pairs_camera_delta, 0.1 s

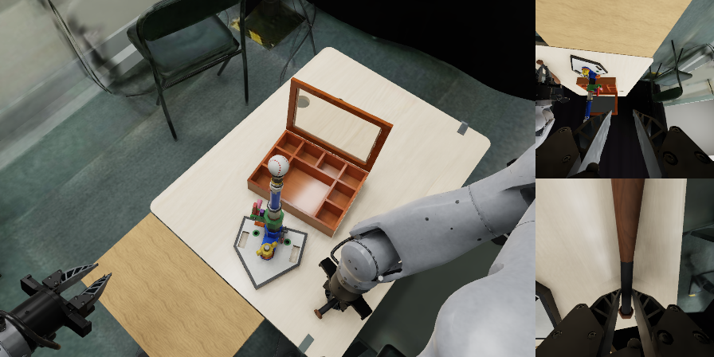R 147 284 846, -16 64 76, 57 68 -46, 14. L -297 162 658, 47 -41 78, -84 -47 26, 31. Camera 902, 0 -47 -88

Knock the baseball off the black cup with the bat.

R: position x=-1 y=-14 z=-19 rotation rx=+0.4 ry=+0.0 rz=+0.2 grip=-14 | L: position x=+0 y=+0 z=+0 grip=+1
